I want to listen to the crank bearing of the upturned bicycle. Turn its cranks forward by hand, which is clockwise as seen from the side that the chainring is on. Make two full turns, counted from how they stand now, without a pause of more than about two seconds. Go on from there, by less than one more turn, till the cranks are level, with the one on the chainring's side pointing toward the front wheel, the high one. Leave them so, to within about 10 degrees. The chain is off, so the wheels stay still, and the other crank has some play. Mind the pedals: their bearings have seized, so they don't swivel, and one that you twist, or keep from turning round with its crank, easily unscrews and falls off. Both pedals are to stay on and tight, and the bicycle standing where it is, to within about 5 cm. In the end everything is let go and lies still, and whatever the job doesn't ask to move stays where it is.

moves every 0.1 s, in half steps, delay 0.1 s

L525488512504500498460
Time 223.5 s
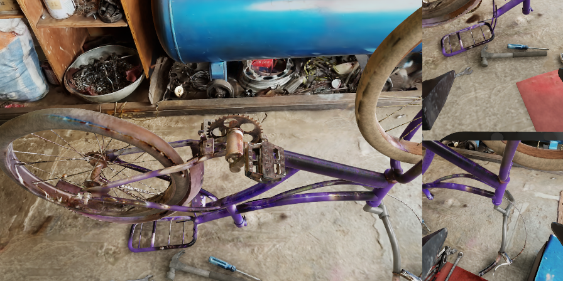C549 R618697345473557578594499534102e627661197 L425740331528559576594498466102e416692184

L550476527510500497460
L566468534514500497460e493508508
L545478521508500497460e476492506
L549480517506502496460
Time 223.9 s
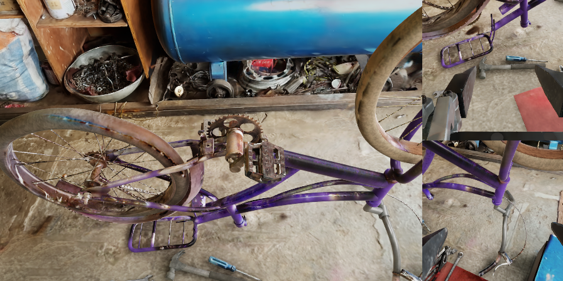C549 R618697345473557578594499534102e627661197 L433736336528553580595499467056e416694186

L556476525508500497460
L568468534512500495466e487520521
L548476523508502495480e475504516
L547480519508504497494
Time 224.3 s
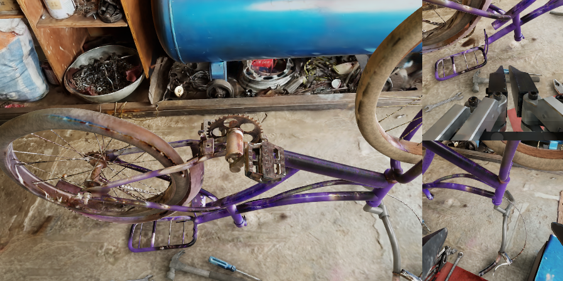C549 R618697345473557578594499534102e627661197 L443732341529549583595499468003e414697188

L552474529510500497500
L568466534512500495500
L548476523508500495500e484518525
L548476523508502495500e480518529
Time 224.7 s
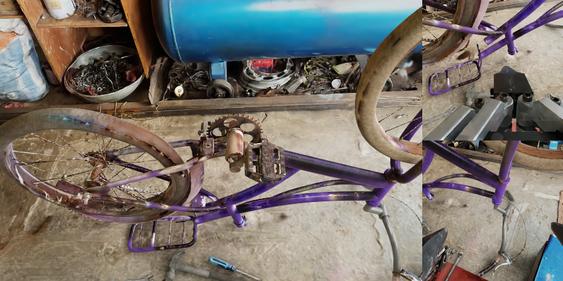C549 R618697345473557578594499534102e627661197 L452727346529543585595500468000e413702193

L554476531510502497500
L566468536512500495500
L544478523508500495500
L544478523510500495500e494526534
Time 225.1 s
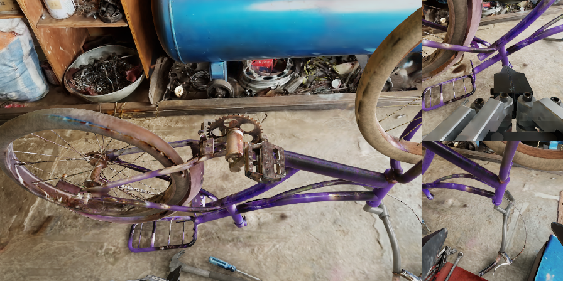C549 R618697345473557578594499534102e627661197 L462723352530537588595500468000e412708201

L550476533512500497500e495534546
L566472536512502495500
L544482525508500495500
L542482525508500495500
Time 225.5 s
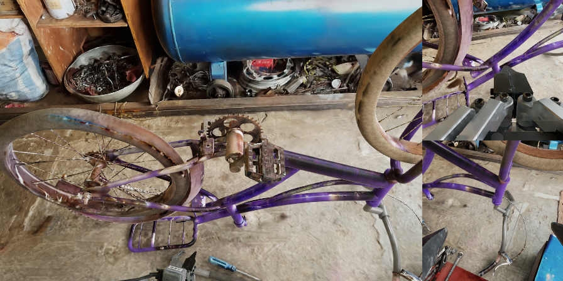C549 R618697345473557578594499534102e627661197 L471718358530530591595500469000e413715209

L546478535512500497500e507534554
L559472542514500495500e510538563
L542484527510502497500
L542482527510502497500
